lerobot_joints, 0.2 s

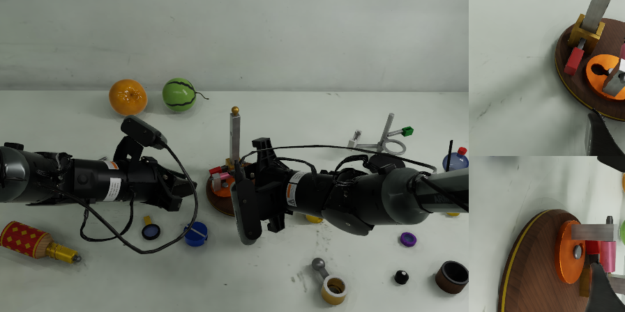R joints 27 125 -71 -36 -23 -54, 471 9 62, 64 60 -48, 47 19 86, 21. L joints -7 120 -68 83 -38 -61, 469 100 55, 49 -68 -55, -74 -65 15, 24. Camera 18 28 527, 74 -2 -67, -1 -100 1
{"right_j1.pos": 27.3, "right_j2.pos": 125.3, "right_j3.pos": -70.8, "right_j4.pos": -35.8, "right_j5.pos": -23.5, "right_j6.pos": -53.8, "right_grip.pos": 21, "left_j1.pos": -7.2, "left_j2.pos": 120.1, "left_j3.pos": -68.0, "left_j4.pos": 83.2, "left_j5.pos": -37.6, "left_j6.pos": -61.5, "left_grip.pos": 24}

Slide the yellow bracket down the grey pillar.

{"right_j1.pos": 26.5, "right_j2.pos": 123.3, "right_j3.pos": -68.1, "right_j4.pos": -35.0, "right_j5.pos": -24.6, "right_j6.pos": -54.8, "right_grip.pos": 22, "left_j1.pos": -7.2, "left_j2.pos": 120.1, "left_j3.pos": -68.0, "left_j4.pos": 83.2, "left_j5.pos": -37.6, "left_j6.pos": -61.5, "left_grip.pos": 24}
